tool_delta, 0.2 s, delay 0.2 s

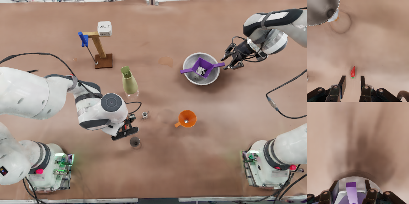R 375 967 558, -50 86 -10, 18 -1 -98, 47. L -159 1004 233, -2 100 0, -93 -2 -36, 26. Camera 1055, -1 94 33, 100 1 0

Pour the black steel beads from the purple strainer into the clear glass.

R500500505500501498501 L498499506502501500499
